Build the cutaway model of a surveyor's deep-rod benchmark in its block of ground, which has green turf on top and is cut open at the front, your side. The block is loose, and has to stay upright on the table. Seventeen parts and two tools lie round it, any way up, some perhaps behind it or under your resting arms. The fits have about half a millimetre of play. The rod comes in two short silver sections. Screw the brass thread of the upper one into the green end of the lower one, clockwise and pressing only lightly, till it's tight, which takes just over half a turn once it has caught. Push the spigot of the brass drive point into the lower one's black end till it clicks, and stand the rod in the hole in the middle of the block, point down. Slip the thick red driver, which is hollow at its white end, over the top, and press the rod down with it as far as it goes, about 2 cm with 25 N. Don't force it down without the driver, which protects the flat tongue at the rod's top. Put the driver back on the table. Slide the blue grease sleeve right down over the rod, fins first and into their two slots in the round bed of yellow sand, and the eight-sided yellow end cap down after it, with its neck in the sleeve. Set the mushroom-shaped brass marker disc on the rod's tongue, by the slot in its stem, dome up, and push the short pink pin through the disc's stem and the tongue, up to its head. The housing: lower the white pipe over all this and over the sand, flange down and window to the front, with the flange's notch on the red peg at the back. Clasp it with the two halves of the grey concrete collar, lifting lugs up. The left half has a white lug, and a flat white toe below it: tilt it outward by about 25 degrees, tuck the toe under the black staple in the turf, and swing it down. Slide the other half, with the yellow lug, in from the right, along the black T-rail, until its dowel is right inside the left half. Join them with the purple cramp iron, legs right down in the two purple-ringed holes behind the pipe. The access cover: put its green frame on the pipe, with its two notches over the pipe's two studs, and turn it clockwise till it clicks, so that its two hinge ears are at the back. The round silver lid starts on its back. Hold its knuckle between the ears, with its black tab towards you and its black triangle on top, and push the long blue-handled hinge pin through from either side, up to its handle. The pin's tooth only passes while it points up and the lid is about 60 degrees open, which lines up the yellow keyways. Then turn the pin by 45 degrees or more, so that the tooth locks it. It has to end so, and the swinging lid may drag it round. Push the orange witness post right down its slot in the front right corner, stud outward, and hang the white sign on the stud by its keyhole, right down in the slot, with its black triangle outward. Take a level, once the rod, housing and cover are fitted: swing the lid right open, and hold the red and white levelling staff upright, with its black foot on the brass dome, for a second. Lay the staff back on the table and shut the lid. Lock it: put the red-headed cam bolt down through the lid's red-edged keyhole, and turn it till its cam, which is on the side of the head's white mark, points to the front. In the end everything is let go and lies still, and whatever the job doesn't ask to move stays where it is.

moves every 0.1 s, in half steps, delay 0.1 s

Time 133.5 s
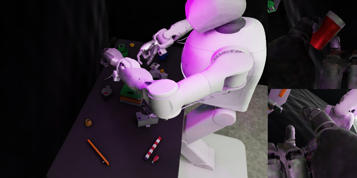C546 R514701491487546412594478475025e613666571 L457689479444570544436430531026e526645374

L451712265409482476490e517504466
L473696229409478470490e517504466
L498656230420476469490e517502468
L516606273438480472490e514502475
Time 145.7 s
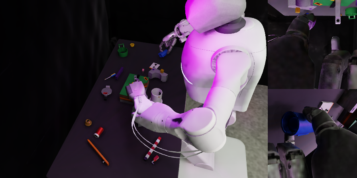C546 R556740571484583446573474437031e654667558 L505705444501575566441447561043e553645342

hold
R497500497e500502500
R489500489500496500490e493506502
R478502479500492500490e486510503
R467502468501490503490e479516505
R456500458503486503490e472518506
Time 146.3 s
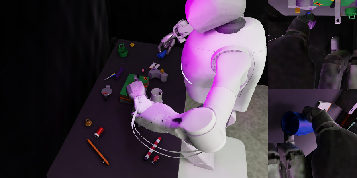C546 R552740567486583446576474441031e651669559 L505705444501575566441447561043e553645342

R446498450504482501490e462522509
R440494445506480502490e455524511
R435490439509478504490e451522511
R432486436512474502490e444520513
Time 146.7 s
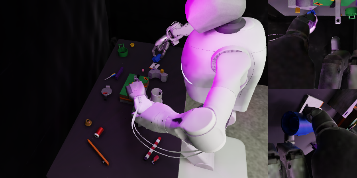C546 R541740556492585447583477450031e644673560 L505705444501575566441447561043e553645342

R428480436514472503490e437516514
R427472438519472505490e432512515
R428468441523472507490e432506517
R429464445527472508490e427498517
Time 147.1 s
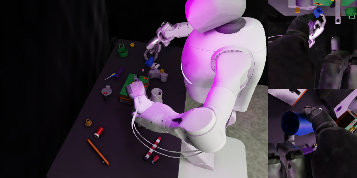C546 R526735543499591458593485466031e630676563 L505705444501575566441447561043e553645342

R432458453531472510490e427490517
R436454461532472510490e427484517
R439450470536474512490e428476515
R441446480540478513490e430470516
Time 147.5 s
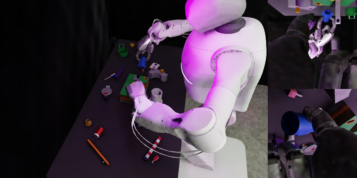C546 R510725532499599483599499487031e613673567 L505705444501575566441447561043e553645342

R445442488542480514490e434464516
R448440497544482515490e439458513
R451438505544486515490e444454513
R455434513543488516490e451450511
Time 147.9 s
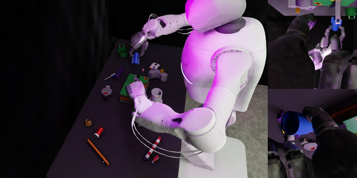C546 R499713531489598515599511501031e600664570 L505705444501575566441447561043e553645342

R459432518543490516490e460448510
R464434523541492516490e467450509
R467434524537494516490e474452507
R474436524535496515490e478452507
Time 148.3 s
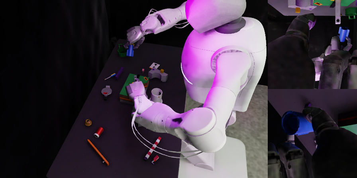C546 R492700535477589539597520512031e593655572 L505705444501575566441447561043e553645342

R478440524533498515490e483456504
R481444523527498513490e488462504
R486452520522498510490e492468503
R489462517518500509490e495474502
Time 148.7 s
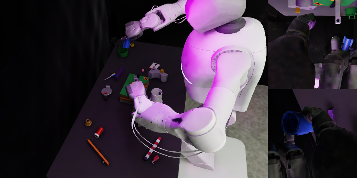C546 R488688540468576557595526519030e589647573 L505705444501575566441447561043e553645342

R492472514514500508490e497480501
R495484507507500505490e499488502
R499494504e500496500
hold
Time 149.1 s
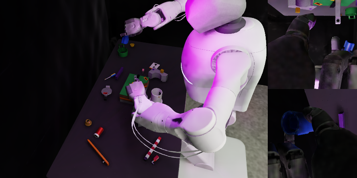C546 R486683542465569563594528521030e588643573 L505705444501575566441447561043e553645342

hold
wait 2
R496500477502494501490e489498496
R491504417504480500490e461492483
R491508349507464498490e431480467
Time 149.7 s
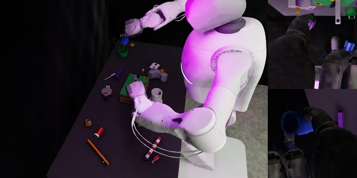C546 R486683538463569562593528525030e586642572 L505705444501575566441447561043e553645342

R503512302512450496490e410466451
R523518288521442495490e402450433
R546526306531440497490e406436421
R559534345536444496490e419428414
